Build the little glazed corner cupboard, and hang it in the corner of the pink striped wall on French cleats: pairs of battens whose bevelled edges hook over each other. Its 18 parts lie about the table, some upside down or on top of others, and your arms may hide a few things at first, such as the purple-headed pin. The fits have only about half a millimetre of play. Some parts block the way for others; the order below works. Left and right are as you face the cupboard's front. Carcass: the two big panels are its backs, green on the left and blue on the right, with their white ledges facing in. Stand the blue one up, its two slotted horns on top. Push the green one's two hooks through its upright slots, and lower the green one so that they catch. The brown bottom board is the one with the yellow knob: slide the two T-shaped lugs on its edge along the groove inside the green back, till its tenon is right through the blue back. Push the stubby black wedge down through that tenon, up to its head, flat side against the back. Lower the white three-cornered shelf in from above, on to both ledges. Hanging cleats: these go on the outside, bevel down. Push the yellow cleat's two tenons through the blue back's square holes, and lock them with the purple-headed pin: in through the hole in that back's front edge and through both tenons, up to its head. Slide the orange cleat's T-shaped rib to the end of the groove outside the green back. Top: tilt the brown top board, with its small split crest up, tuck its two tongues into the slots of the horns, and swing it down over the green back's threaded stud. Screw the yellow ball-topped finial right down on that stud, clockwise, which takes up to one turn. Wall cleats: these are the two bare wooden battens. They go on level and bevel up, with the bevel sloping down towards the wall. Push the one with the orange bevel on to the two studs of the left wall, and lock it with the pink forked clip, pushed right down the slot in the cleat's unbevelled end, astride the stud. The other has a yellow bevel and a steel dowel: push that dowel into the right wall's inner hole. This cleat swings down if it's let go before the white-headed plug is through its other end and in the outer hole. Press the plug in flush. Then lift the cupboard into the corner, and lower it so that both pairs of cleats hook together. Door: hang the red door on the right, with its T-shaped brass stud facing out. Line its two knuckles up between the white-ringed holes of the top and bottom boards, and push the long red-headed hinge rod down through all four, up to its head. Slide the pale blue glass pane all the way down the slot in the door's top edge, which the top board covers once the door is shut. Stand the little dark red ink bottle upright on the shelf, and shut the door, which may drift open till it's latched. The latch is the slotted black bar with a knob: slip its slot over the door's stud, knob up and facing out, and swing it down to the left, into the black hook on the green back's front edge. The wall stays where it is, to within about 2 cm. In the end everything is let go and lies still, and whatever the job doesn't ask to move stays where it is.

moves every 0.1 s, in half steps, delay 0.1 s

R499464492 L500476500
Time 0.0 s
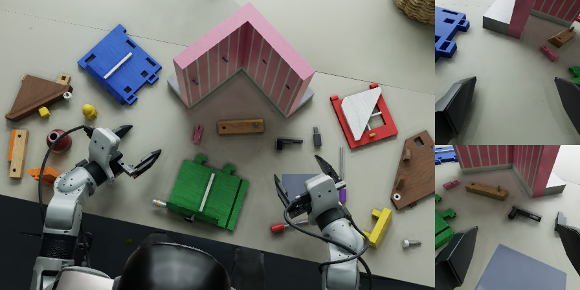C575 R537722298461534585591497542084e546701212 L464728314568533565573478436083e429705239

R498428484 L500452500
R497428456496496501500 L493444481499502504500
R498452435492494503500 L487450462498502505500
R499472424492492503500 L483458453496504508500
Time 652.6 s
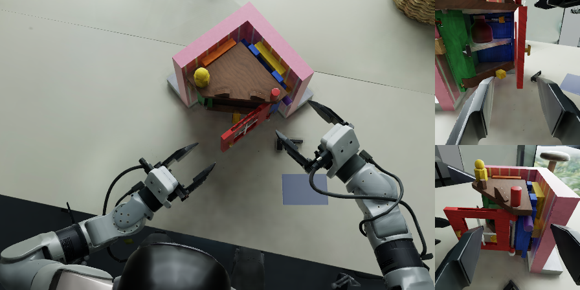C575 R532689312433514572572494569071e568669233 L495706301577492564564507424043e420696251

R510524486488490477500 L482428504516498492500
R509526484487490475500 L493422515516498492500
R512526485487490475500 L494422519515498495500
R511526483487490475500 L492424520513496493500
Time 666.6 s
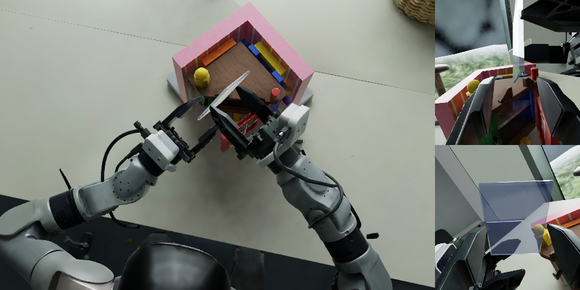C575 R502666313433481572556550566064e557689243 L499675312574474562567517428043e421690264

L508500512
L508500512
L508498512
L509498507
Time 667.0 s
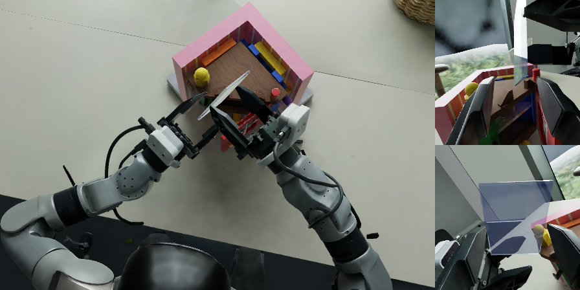C575 R502666313433481572556550566064e557689243 L501674313574474563567517428043e423690266

L504500505
hold
hold
hold
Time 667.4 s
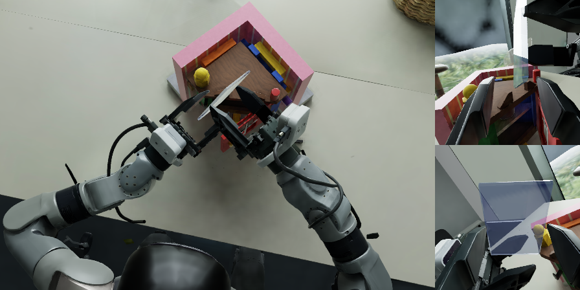C575 R502666313433481572556550566064e557689243 L501674314574475563567516428043e424690266

hold
L501500502502500499460
L501500502502500499460
L500500500502500499470
L502500499500500500490
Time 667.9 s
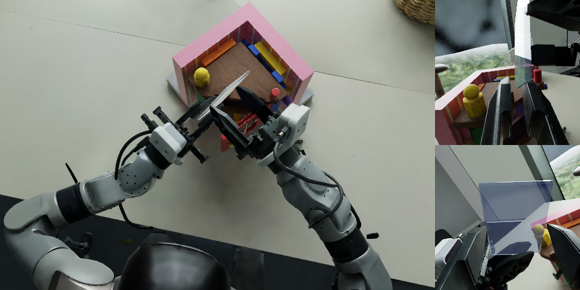C575 R502666313433481572556550566064e557689243 L501675314574475563567516428007e424690266

hold
hold
hold
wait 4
R499500498500500500520
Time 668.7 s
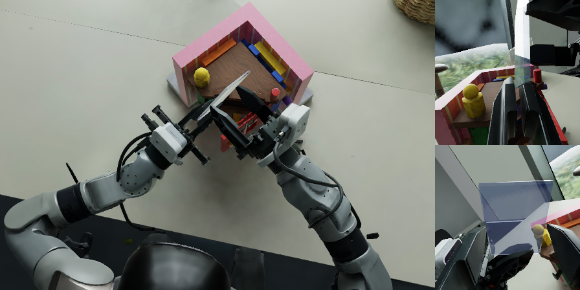C575 R502666313433481572556550566064e557689243 L501675314573475563567516428004e424691266

R499500498500500500520
R499500498500500500518
hold
hold
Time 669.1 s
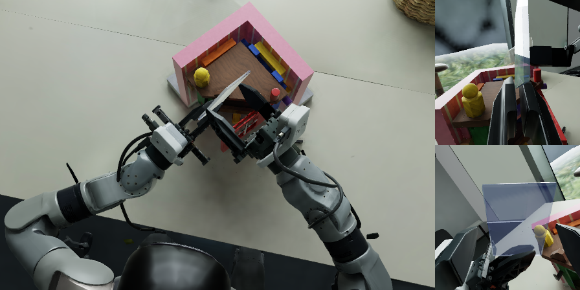C575 R502666313433480572556550566082e558689242 L501675314573475563567516428004e424691266

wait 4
R511506490
R519508481
R524504477
R514496485
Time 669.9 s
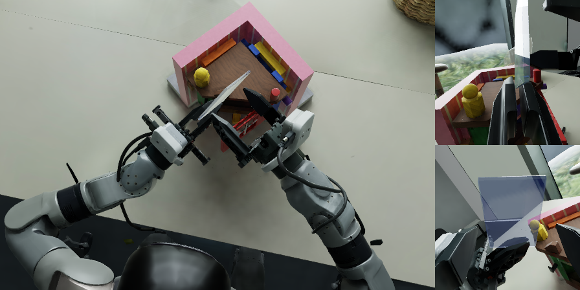C575 R505668311434482573558549565082e559689239 L501675314573475563567516428004e424691266

R510494486
R508498487
R512500485
R510498486
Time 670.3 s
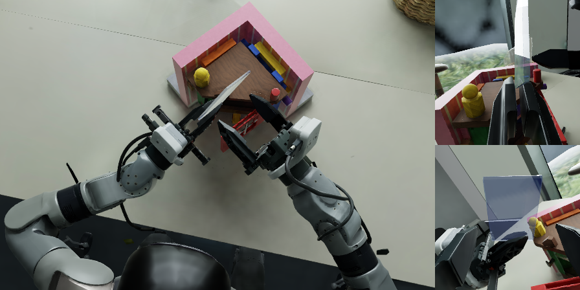C575 R507668309434482572558549565082e560688236 L501675314574475563567516428004e424691266

R511498488
R510498486
R509498490
R504498494
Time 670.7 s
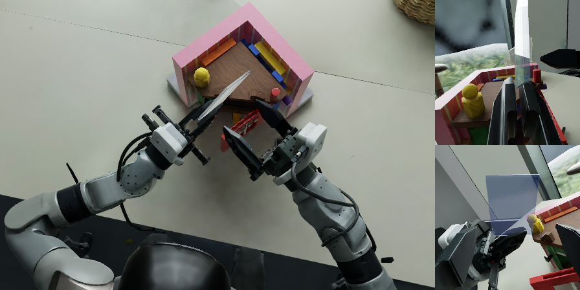C575 R509668307433481572558549566082e561688233 L501675314574475563567516428004e424691266

Re494508500
hold
hold
hold
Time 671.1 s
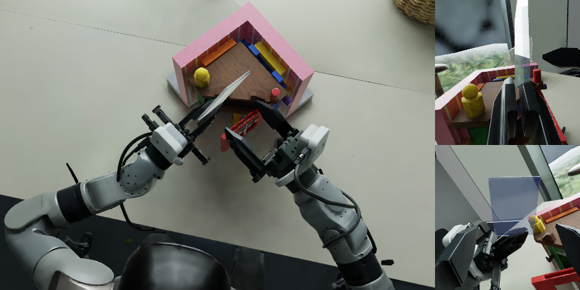C575 R509668306433480572557549566082e561689233 L501675314574475563567516428004e424690267

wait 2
R511522502488494496500 L504498499512504511496
R525542506476490493500 L508496497522508520496
R535556509467486490500 L508496499529508528496
R535556509466486493500 L510498499530508530496
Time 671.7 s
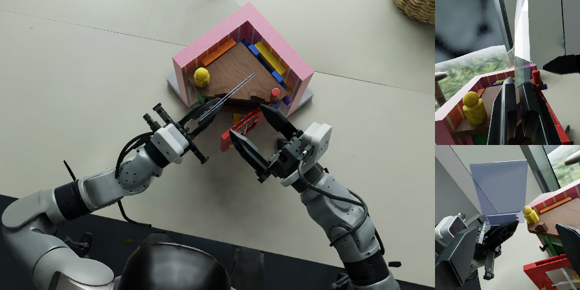C575 R512674307429491570556554563082e563685232 L502673314578475557563530428004e423688268

R534556507464484494500 L510500499530510530496
R536562504462484494500 L510502499528510530496
R536562506463484492500e500488525 L509500501528510530496
R538564506463486492500e497494533 L508498499530510530496
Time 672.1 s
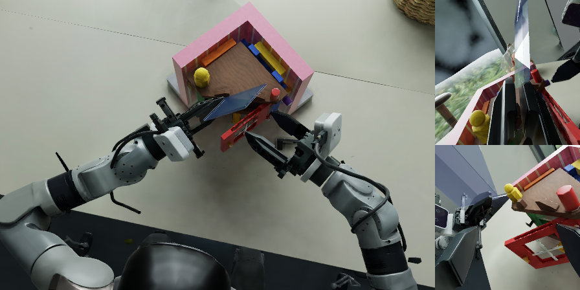C575 R517683308424507564554562557082e565680235 L504671313585478548552551431004e422684270

R538564506462486490500 L507498502530508530496
R542562506462486490500 L507498502528508530496
R526546501473490495500 L507496502528508530496
R517530500484498497500 L507496502528508530496
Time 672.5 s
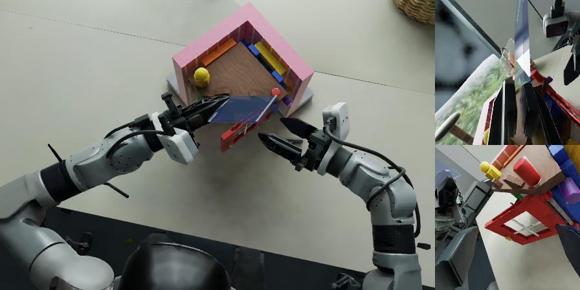C575 R524693309419525553553570548082e564678241 L506669312592487537535573441004e422679272

R504510499 L506496504530508530496
L506494504530508530496
L504494505529506528496
L504494505529506528496
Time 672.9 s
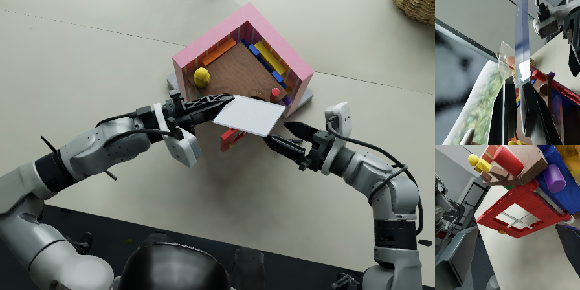C575 R524695309419526552553571546082e564678242 L507667311595495530519587454004e423675274

L505494507529506528496
L505492507530506530496
L503494509528506530496
R500496500 L503494509528506530496
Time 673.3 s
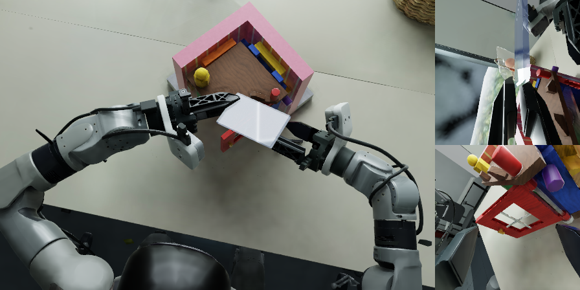C575 R524695309419526553553571546082e564678242 L509665310597508523498596474004e424670277

R500496500 L501494510527506529496
L503494509527506529496
L504492511526506527496
L503492514528506526496
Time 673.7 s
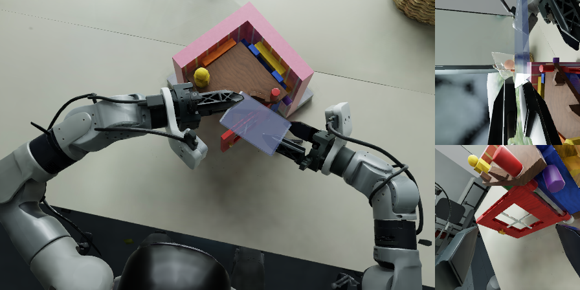C575 R524695309419526552553572546082e564678242 L510663309596521520480598493004e427665279

L501494515529506528496
L502494512529506528496
L503494509527506529496
L503496509526506527496
